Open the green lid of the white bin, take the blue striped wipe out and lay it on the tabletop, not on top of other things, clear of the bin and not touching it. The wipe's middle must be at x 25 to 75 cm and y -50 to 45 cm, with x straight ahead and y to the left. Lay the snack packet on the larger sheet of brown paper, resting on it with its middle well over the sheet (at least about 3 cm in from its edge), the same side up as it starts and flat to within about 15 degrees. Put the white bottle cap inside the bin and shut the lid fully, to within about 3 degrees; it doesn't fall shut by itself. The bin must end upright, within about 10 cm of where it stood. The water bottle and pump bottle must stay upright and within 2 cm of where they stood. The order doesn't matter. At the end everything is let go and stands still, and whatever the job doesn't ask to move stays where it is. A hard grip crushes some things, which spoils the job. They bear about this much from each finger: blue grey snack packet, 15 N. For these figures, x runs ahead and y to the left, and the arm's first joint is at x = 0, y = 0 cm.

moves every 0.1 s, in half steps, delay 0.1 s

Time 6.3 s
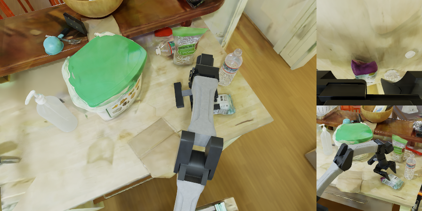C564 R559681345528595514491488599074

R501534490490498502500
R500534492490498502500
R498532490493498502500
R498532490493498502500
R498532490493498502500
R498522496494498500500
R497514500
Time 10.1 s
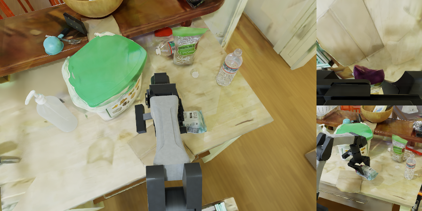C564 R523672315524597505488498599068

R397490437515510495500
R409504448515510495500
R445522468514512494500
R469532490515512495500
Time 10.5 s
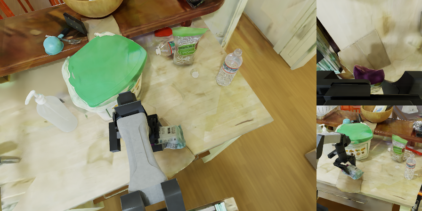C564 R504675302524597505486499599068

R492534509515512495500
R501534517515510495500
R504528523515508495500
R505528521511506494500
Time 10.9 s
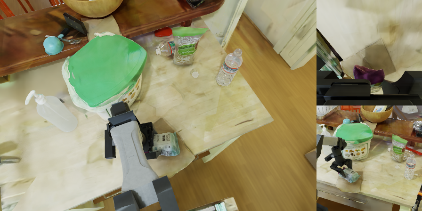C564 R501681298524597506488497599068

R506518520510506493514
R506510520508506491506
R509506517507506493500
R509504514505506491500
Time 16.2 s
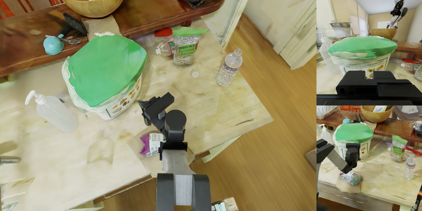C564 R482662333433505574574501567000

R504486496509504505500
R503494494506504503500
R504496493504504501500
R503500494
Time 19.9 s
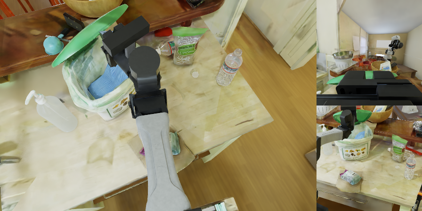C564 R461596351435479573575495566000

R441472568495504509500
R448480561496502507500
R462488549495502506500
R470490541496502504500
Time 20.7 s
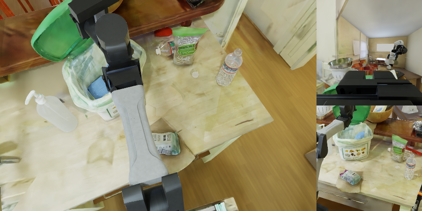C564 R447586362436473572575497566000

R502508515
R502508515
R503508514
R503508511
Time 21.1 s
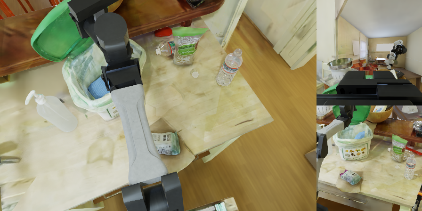C564 R447586363436473572575498566000

R502508507
R502508504
R500508503
R501506501
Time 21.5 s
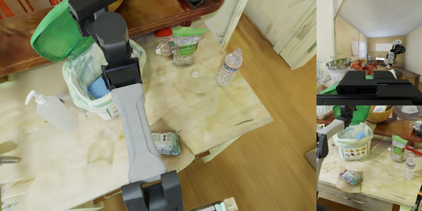C564 R447586364438473573576498565000

R501506501
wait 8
R500510494503498500500
R504520490506498500500
R522552479500504494514
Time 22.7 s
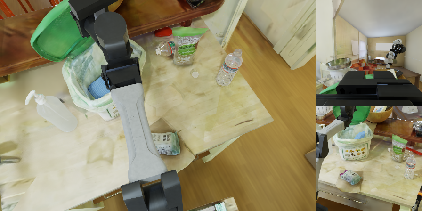C564 R447587364437474573576499565000

R539570468495508487505
R552542447495518476507
R560490439505526466500
R564466429505534453522
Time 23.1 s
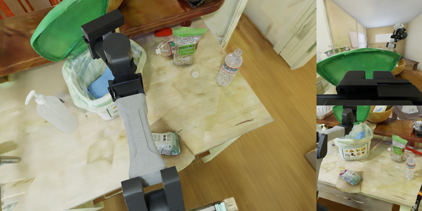C564 R449610362437490577577502563003

R565476424502540442516
R560520433491544434528
R552570442479546426516
R548608457470550420521
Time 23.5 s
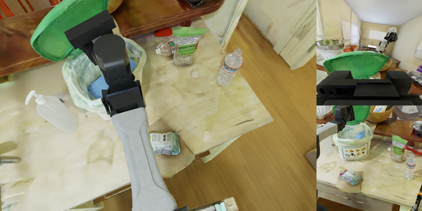C564 R457604353450501586585483550038

R554626466465552418508
R557618474468550418507
R553606484470548420500
R545590496476542429500
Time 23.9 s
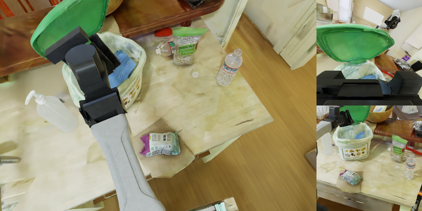C564 R459620348473529592584460537051

R539572496481538438500
R535544495487528452500
R531518496495522465500
R525496496501514476500
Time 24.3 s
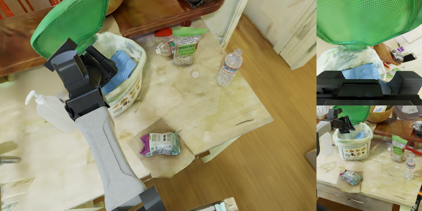C564 R461634348495544590576443532051

R520484497502510483500
R513482495504504487500
R507484496504502490500
R504488496503502491500
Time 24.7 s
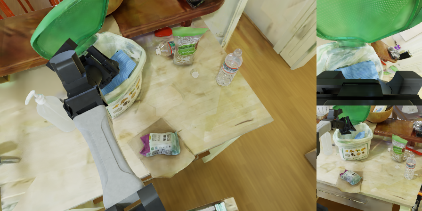C564 R464634348502544590574439528051

R504490496503502491500
R501490496503500494500
R503492497
R501492499
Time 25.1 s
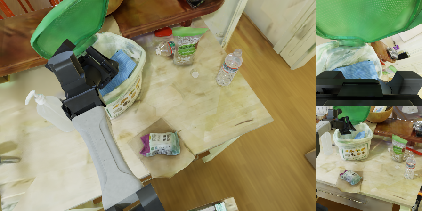C564 R464633348504544590572437528051

R503494500
R501494499
R501494499
R501494499
R501494499
R501494499
R501496499
R501496499
R501496499
R501496499
R501496499
R501496499
R500496500
R500496500
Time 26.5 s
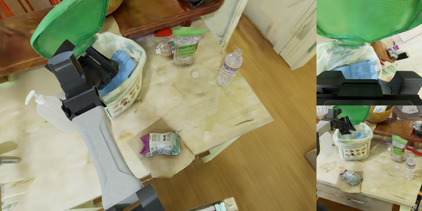C564 R464633348504543590571436528051

R500496500
hold
hold
hold
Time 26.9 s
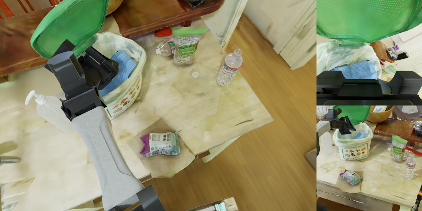C564 R464633347504543590571436528051

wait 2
R502536504484508493500
R506572505468516484500
R509582522464524483500
R512598534461528480500
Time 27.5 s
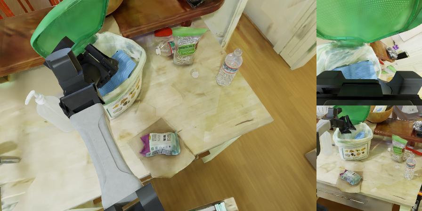C564 R464632349506545589572436527051

R529612524461524480500
R540610513467518483500
R550594500473514485500
R550574505481512488500
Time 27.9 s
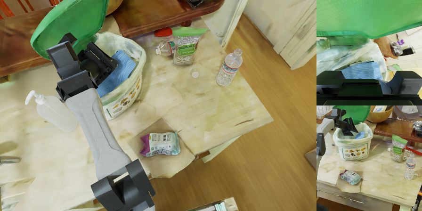C564 R463641354514554583571436529051

R535564503485510489500
R521564501485506489500
R511558500487504491495
R508550500488504492495
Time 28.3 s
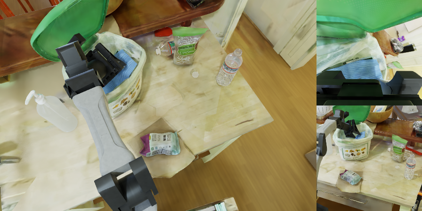C564 R468644355518556581571436529051

R508550500488504492491
R508550500488504492491
R508548500488504492491
R507540498490504493491
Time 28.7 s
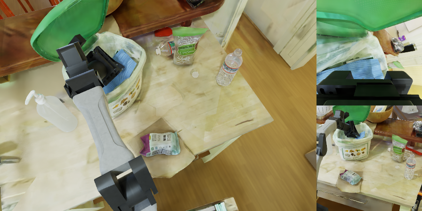C564 R468646355519557580570435529033

R508522497493502496491
R506502497499502499491
R504496496497500500491
R504496496497500500491
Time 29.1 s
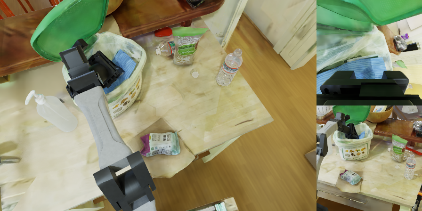C564 R468650355521559578569435530020

R503496497497500500492
R503498497499500499495
R503498497499500499495
R503502497499498499493
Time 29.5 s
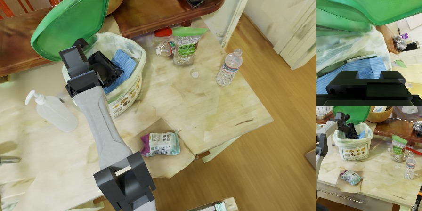C564 R468650355521559578570435530015

R501502499499498499495
R501502499499498499495
R501502499499498499505
hold
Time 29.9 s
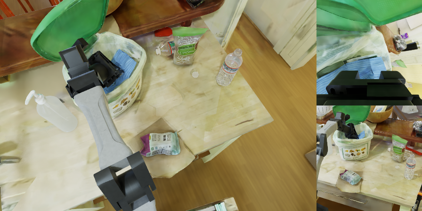C564 R469650355521559578570435530014

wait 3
R503474508507492504500
R503444520514486508500
R505420521527482509500
R504396523538480509500
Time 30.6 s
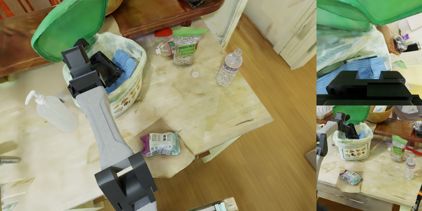C564 R469650355518559579569435532014

R499388516547478505500
R493380513553476505500
R496358510553476511500
R502332510550478517500
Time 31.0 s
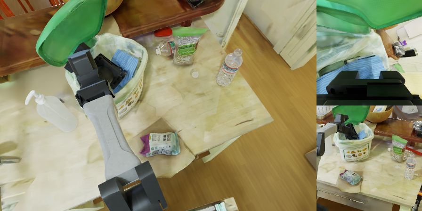C564 R471647353509554584565433536014

R503298514552478524500
R505280515550478528500
R506284508545478525500
R503290503538480524500
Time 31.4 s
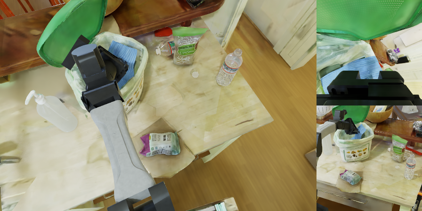C564 R473631354497544590566433535012

R523292481528488520505
R545296457518496519500
R579302437513508521505
R602312420511516524500
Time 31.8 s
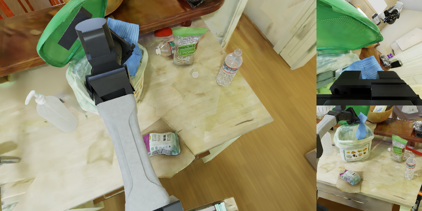C564 R479608354491536593569435533008

R623364412502524527500
R633412408495530531500
R632468421488536536500
R628496436487538537500
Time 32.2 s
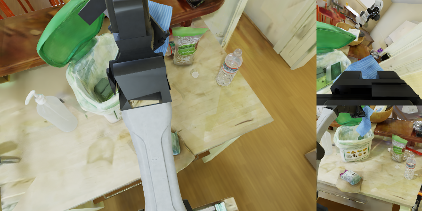C564 R502590344502537593578441522008

R613534455490538537500
R601558465493536534500
R581584477494534533500
R571582500502532530500
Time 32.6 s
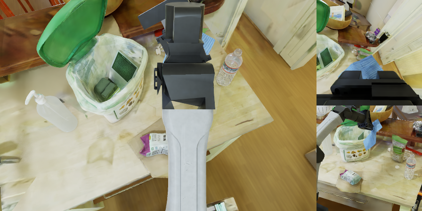C564 R525605335517555582588455513008

R563578518514530526500
R562574525519530523500
R562570528522530520500
R562562536525530518500
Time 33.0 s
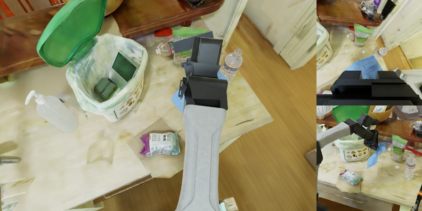C564 R538633330523571567594466504008

R559568542523530519500
R560588545518530519500
R557606548509526522500
R557624548501522525500
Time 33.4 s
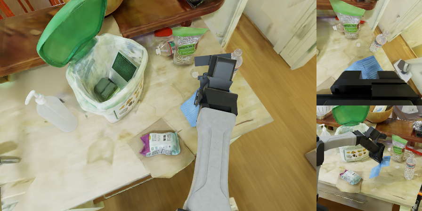C564 R549651328527576560596473491008

R555614546498516528500
R554598548500512530500
R551572553505510527500
R546550559509508525500
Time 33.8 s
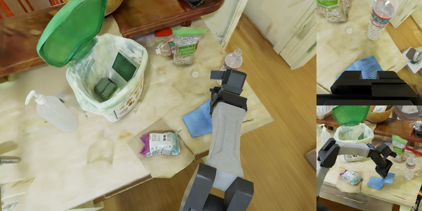C564 R558676326519587545598486485008

R536536555511504521500
R530536547509504517500
R527536539506504511500
R525534532504504507500
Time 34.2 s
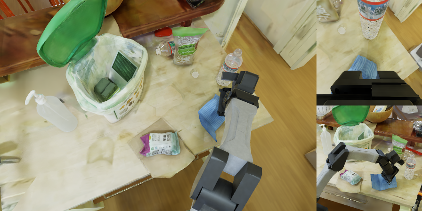C564 R564684330509589545599498483008

R519522526504504504540
R515514522504504498540
R512506522506504497536
R508492529510502495514
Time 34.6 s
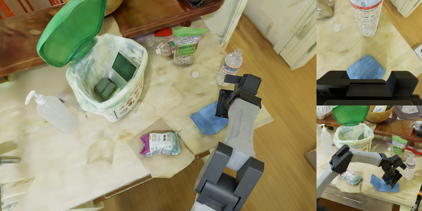C564 R566689330506590543598502482047

R508488532510502495500
R508488532510502495500
R508488532510502495500
R508488527510502495500
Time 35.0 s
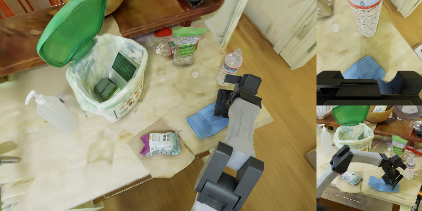C564 R566689331506590543598501482054

R508492521507502496500
R506494517507504496500
R506494514506502497500
R503496508
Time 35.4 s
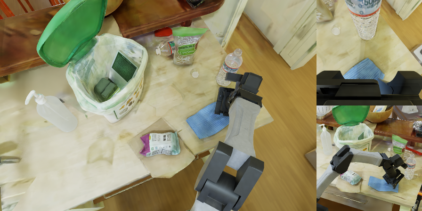C564 R567688333508589545598501482054

R502498504
hold
hold
hold
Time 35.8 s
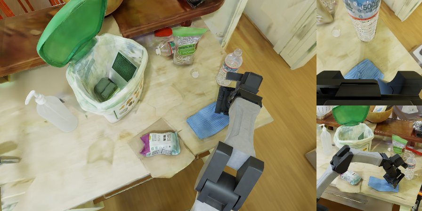C564 R567688333508588546598501481054

hold
hold
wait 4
R499476504503500500500
R500450508506500500500
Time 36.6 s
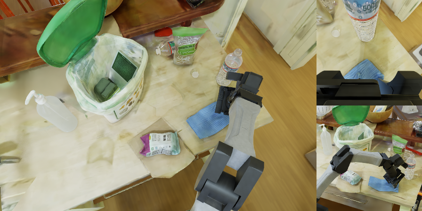C564 R568687334509588546598500481054

R487432526515496495500
R469426534521494495500
R433438560527490495500
R412436591534486493500
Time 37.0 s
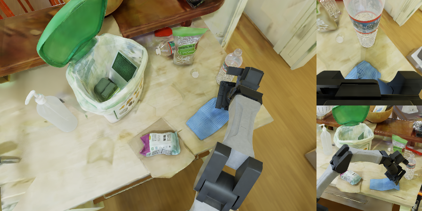C564 R567683339510585551598499482054

R402444614537486493500
R402454622538486494500
R421470626538490494500
R438492628538490497500
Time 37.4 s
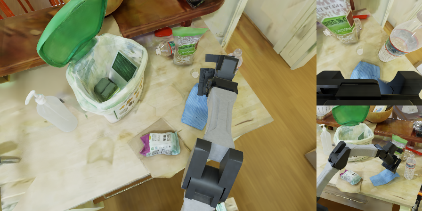C564 R549677355506576565600498493054

R465526604530492500500
R486546583521492504500
R499540557517494505500
R502522545514494505500
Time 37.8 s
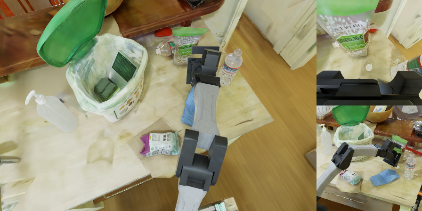C564 R542682372504566575600497498054

R501498528513496504500
R502482521513496504500
R502480513510496504500
R502486507507496504500
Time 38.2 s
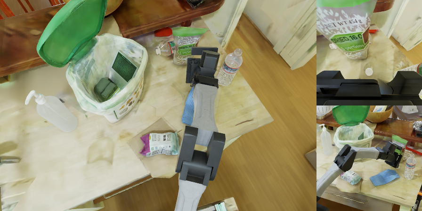C564 R542685375503563577600498498054

R500490503504496504500
R500490503
R501492501
R504492498
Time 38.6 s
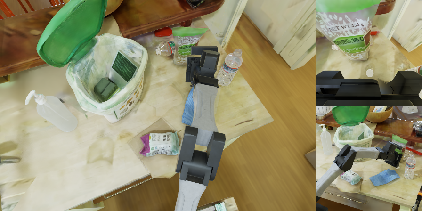C564 R541685376501562578600499500054

R506494500
R507494498
R506494500
R503494500
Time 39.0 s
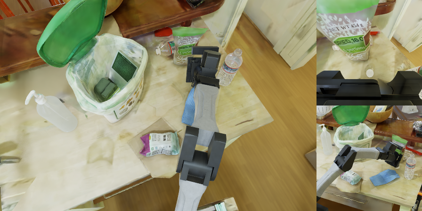C564 R542685376500562579600500500054

R500494500
R500494500
R500496500
R500494500
R500494500
R500496500
R500496500
R500496500
R500496500
R500496500
R500496500
R500496500
hold
R499510513
R501526525497502500500
R501532534497502500500
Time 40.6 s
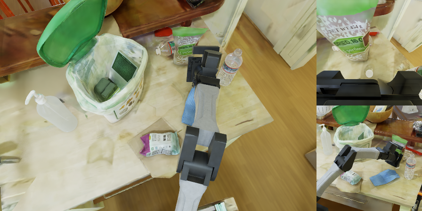C564 R542682378500560580600500500054

R498562526493502502500
R494602497480502503500
R492622482476502505500
R492618479476500505500
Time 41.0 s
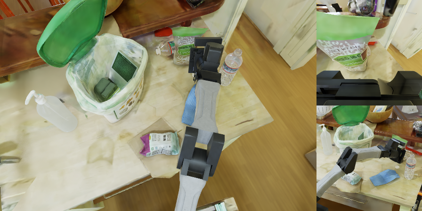C564 R544679385501553585600498500054

R492604479479500505500
R492590482480500503500
R492582482483502503500
R494576483485502502500
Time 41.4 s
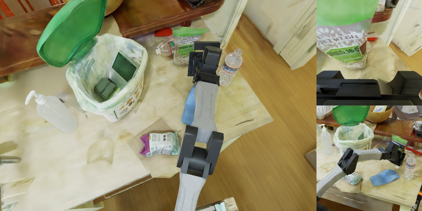C564 R544684384501556583600499500054

R494570483485502502500
R494570483485500502500
R492570482485500502500
R492566485486500503500
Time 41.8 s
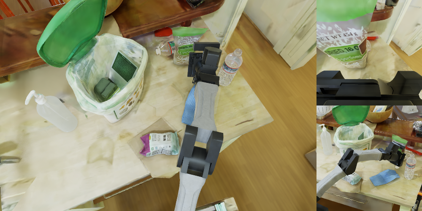C564 R544686384501557582600499500054

R494552486487500502500
R494532489492500500500
R494514492
R496506493
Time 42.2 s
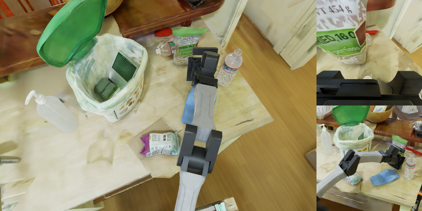C564 R543692383500560580600500500054

R496506493
R496506493496500499462
R496506493497500500462
R498506493496500499474
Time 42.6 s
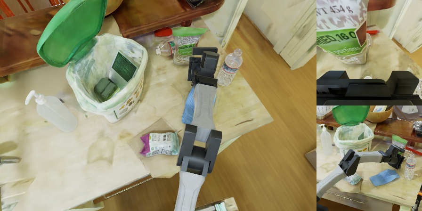C564 R543692383500560580600500500034

R503506491496502499492
R504506493496502499492
R504506493496502499492
R504506493
R504506493
R504506493
R504506493
R504506493
R504506493
R504506493
R504506493
R501480490
R501454487
R494406483500496497490
